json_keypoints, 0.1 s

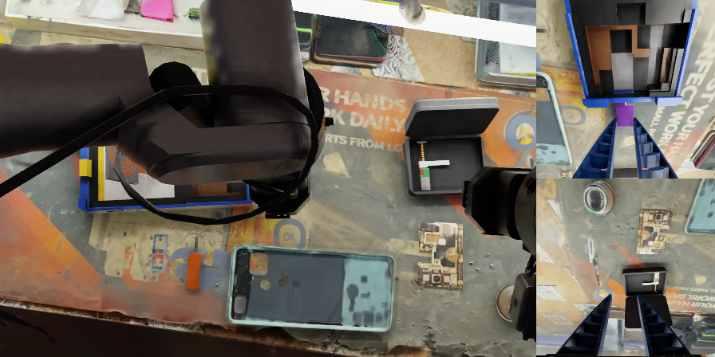R 368 -215 88, 26 3 -97, -11 99 0, 33. L 372 -13 20, 1 -8 -100, 98 18 0, 20. Camera 206 -12 789, 19 3 -98, 14 -99 0
{"right": {"points": [337.0, -218.2, 203.8, 371.1, -241.0, 87.9, 365.4, -188.1, 88.1]}, "left": {"points": [370.3, -3.1, 139.6, 391.4, -9.0, 20.0, 352.5, -16.1, 20.0]}}

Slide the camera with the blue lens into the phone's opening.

{"right": {"points": [337.3, -218.5, 203.9, 371.4, -241.7, 88.0, 365.7, -187.8, 88.2]}, "left": {"points": [367.6, 10.7, 138.8, 382.2, 3.8, 19.1, 355.9, -1.1, 19.2]}}
